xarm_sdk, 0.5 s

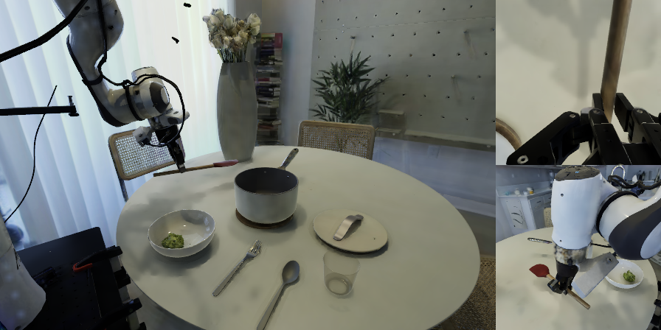R 492 287 111, 22 -5 -98, 15 99 -2, 15. Camera 174 -568 487, 53 75 -39, 81 -58 -1
arm.set_servo_cartesian([491.8, 286.7, 110.6, -178.8, 12.7, 171.6])
arm.set_gripper_position(152)

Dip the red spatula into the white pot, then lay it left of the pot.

arm.set_servo_cartesian([494.1, 309.5, 51.6, -180.1, 14.7, 171.2])
arm.set_gripper_position(0)
